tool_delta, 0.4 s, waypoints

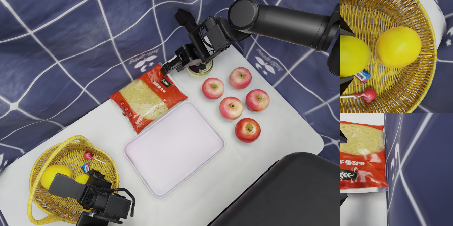R 3 742 399, -61 78 -13, 64 59 50, 71. L -255 774 25, -53 81 25, 37 -4 93, 54. Camera 832, 0 95 31, 100 0 0

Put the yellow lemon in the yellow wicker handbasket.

R500500500500500500499 L500499519500499500513
